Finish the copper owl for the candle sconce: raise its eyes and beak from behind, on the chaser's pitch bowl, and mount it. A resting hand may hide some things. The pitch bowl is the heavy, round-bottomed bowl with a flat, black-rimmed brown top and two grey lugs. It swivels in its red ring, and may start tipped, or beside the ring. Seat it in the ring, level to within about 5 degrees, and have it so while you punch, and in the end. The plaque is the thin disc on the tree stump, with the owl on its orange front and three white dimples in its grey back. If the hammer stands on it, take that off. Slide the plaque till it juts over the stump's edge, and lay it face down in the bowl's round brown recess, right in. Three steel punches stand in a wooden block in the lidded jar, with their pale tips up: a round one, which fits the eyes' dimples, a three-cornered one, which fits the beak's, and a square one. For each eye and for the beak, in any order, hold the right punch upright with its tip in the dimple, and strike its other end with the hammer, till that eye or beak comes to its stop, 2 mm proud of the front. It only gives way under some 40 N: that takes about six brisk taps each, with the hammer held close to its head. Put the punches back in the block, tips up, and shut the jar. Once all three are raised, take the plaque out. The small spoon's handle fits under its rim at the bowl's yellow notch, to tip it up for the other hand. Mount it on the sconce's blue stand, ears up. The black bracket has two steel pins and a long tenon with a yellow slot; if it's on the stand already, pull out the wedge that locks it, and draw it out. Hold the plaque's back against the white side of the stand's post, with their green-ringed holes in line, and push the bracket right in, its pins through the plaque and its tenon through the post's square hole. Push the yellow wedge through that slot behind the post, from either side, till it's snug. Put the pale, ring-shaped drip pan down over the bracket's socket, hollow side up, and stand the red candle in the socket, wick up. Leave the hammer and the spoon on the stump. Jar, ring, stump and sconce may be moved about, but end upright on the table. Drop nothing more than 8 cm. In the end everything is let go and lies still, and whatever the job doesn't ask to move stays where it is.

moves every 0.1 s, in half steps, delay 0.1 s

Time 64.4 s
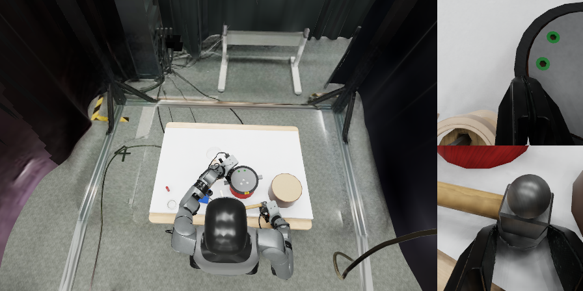C560 R555800337466560573591501542041e559748266 L519776377559571539554502416000e469737322

L491524487492496505500
L491524487492496505500
L491524487492498503500
L491524487492498503500
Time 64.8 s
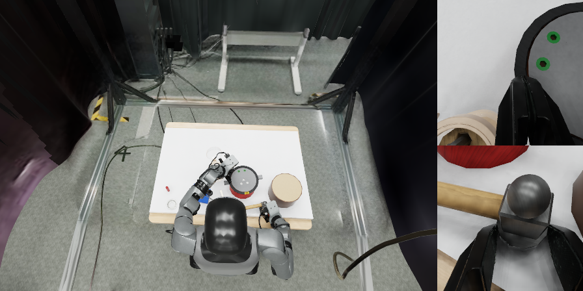C560 R555800337466560572590501543041e559747266 L519776377558571539554502416000e469737322

L493524487492498503500
L491526487492498503500
R500470500 L493528487492498503500
R500440500 L493530485492498503500
R498436504 L491530485490496505500
R495420514508502501490 L491530485490496505500
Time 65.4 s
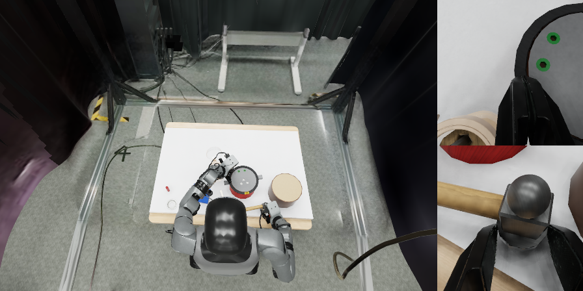C560 R555797335467563570590500543041e560746263 L519776377559570540554503416000e469737321

R499414510506504502490 L491530485490498505500
R500428506506504502490 L489530485490496505500
R506436502506512502490 L489530485490496505500
R513442491504522502490 L489530485490496505500
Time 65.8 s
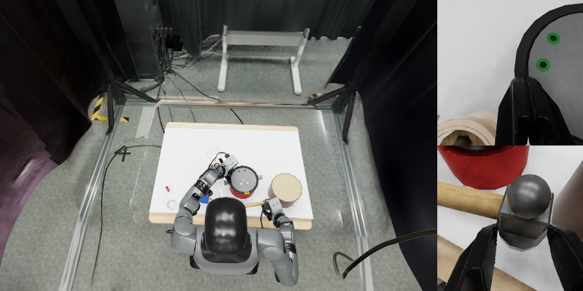C560 R555786335468562571591500541041e560744259 L519776377559570540554503416000e469737321

R522442480504536502490 L489530485490496505500
R528444478506542500490 L489530485490496505500
R530448473504546500490 L489530485490496505500
R532448473504546498490 L489530485490496505500
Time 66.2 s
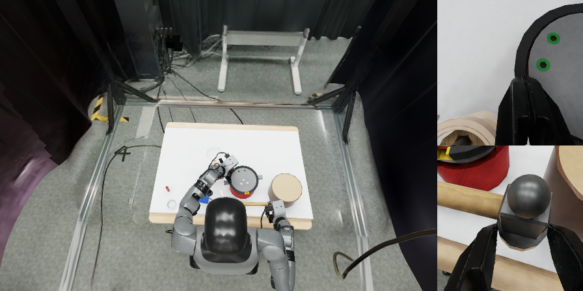C560 R559779330483563576598502520041e556742254 L519776377559570540554503416000e469737321

R532450475504544498490 L489530485490496505500
R532454477504544498490e467498487 L489530485490496505500
R535462485502542498490e474506502 L489530485490496505500
R532466493502540500490 L489530485490496505500
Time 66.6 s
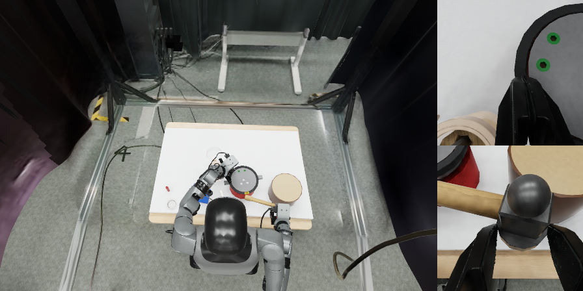C560 R565772326506563577600501492041e549743251 L519776377559570540554503416000e469737321

R529474506502536500490 L489530485490496505500
R527480512504530498490 L487530487490496505500
R524484518504526500490 L487530487490496505500
R526486518504526500490 L489530485490496505500
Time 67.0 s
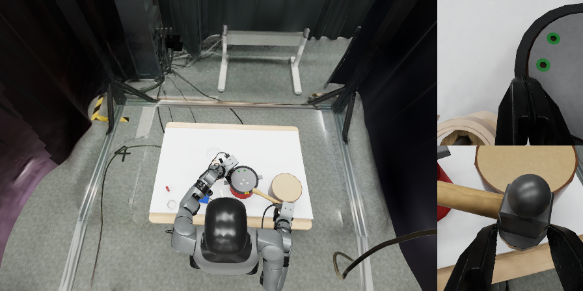C560 R570769326522564574596501471041e547746256 L519776377559570540554503416000e469737321

R533492535502530498490 L489528485490496505500
R540496553502536498490 L489530485490496505500
R538502553502532498490 L489530485490496505500
R542510547498532498490e502514570 L489530485490498505500
